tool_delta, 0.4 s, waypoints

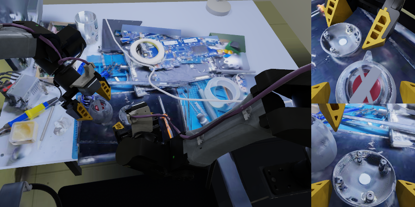R -18 552 295, -38 38 84, 91 -2 42, 66. L -114 527 322, 70 58 -42, -50 -3 -87, 71. Camera 572, 7 84 54, 100 -9 0

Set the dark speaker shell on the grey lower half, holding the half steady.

R500499500501500500489 L504499498501499502486
